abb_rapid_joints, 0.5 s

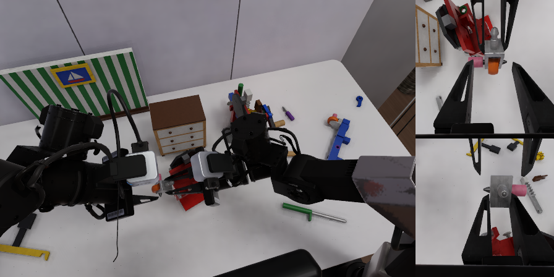R joints 42 103 -56 -27 39 -28, 261 45 181, 11 95 -28, 98 -6 20, 18. L joints -34 99 -97 57 -25 58, 259 76 204, 12 -61 -78, -98 6 -19, 37. Camera 58 25 663, 51 -13 -85, -26 -97 0
T_ROB_R: MoveAbsJ [41.9,102.9,-55.7,-26.6,39.1,-28.0], vmax, fine, tool0;
T_ROB_R: g_MoveTo 18.3;
T_ROB_L: MoveAbsJ [-34.2,98.6,-97.5,56.8,-25.1,58.0], vmax, fine, tool0;
T_ROB_L: g_MoveTo 37.4;

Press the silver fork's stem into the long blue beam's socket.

T_ROB_R: g_MoveTo 0.0;
T_ROB_L: MoveAbsJ [-35.6,98.5,-93.3,51.6,-24.6,56.7], vmax, fine, tool0;
T_ROB_L: g_MoveTo 37.0;
